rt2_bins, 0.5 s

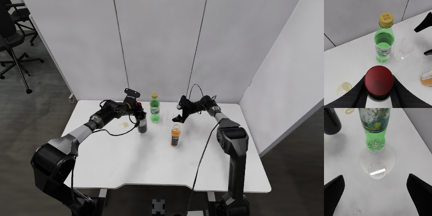R 492 -98 127, 21 67 -72, 95 -31 -1, 93. L 415 110 252, 62 -30 -73, -43 -90 0, 29. Camera -120 -18 898, 65 1 -76, 3 -100 1

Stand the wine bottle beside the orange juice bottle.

0 128 128 128 128 128 128 16 102 87 127 128 128 101 244
